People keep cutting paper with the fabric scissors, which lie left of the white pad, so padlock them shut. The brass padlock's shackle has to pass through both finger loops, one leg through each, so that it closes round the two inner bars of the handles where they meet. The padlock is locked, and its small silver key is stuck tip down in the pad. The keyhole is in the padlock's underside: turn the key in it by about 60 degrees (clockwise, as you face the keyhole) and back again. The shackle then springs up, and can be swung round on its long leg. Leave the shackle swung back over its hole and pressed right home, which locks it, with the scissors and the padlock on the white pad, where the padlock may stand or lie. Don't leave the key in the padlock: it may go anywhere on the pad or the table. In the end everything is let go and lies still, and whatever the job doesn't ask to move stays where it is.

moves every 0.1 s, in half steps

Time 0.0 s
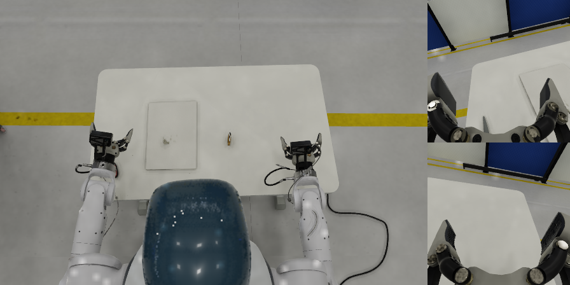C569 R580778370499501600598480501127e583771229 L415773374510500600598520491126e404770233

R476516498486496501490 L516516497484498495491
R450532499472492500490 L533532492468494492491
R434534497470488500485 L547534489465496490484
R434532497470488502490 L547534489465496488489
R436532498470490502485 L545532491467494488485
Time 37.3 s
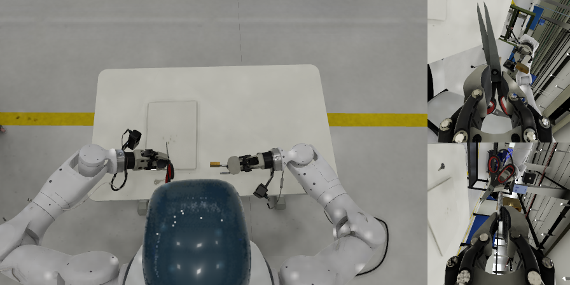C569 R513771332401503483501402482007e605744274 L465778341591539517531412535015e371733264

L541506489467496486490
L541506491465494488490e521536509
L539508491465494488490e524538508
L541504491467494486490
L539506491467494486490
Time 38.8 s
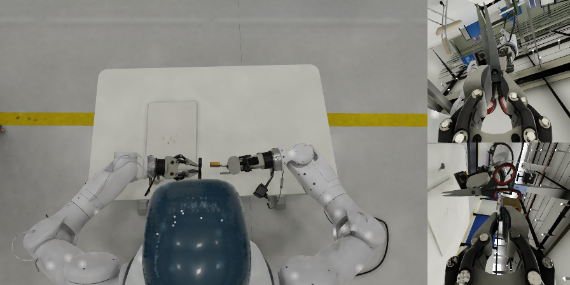C569 R513771332401503483501402482007e605744274 L492784335598520504504461592015e386752270

L516498501490498495490
L514498501492498495490
L514498503492498495490e501494512
L514496501492498495490e499490516
L506498502
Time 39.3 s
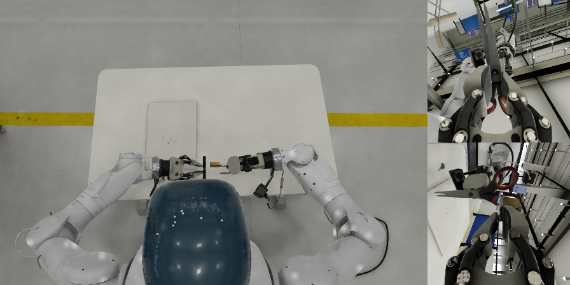C569 R513771332401503483501402482007e605744274 L496784335598517504501468595015e388753272

L500498504
L498496504
L498496504
L498496504
L498496504
L498496502
hold
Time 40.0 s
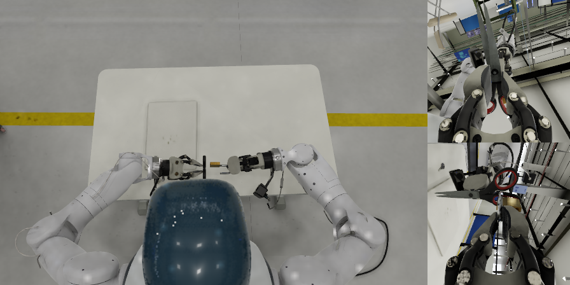C569 R513771332401503483501402482007e605744274 L495784335598517505501468595015e387752272

hold
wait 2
L478496500514502505490
L456494501527504510490
L443494506533506514490
L447492506535506514490
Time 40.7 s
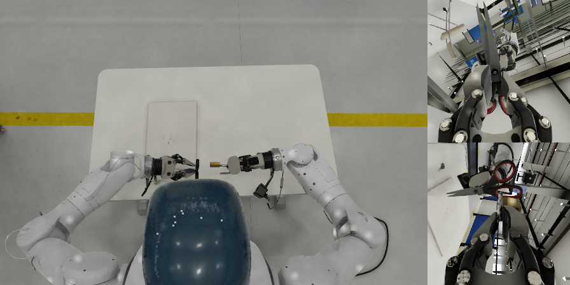C569 R513771332401503483501402482007e605744274 L489783335598522505506454589015e383748271

L453490511537504513490
L457490509535506512490
L459490511535506514490
L459488513535504514490
L459488511535504512490
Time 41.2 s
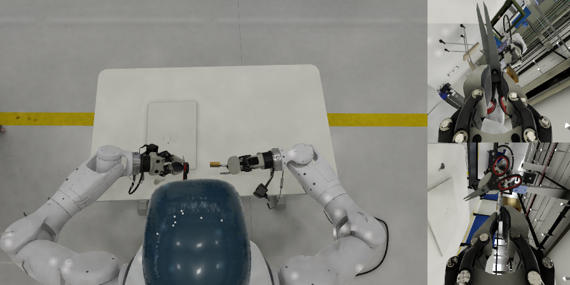C569 R513771332401503483501402482007e605744274 L477781338595531509517427566015e376740269

L459490511535506512490
L459492511535506514490
L459490513535506514490
L459488511535506512490
L459488513535504512490
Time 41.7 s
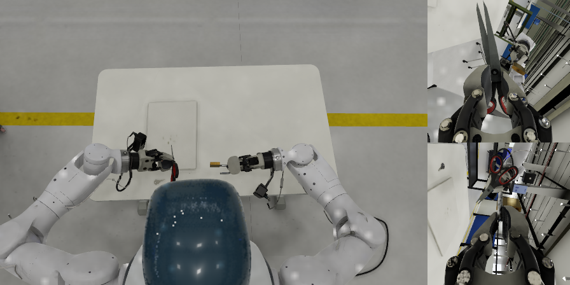C569 R513771332401503483501402482007e605744274 L468778341592537515529412538015e372734266

L459490511535504514490
L459492511533504514490
L459492511533504512490e487484479
L459492511535504512490e487486479
L457498509531504514490
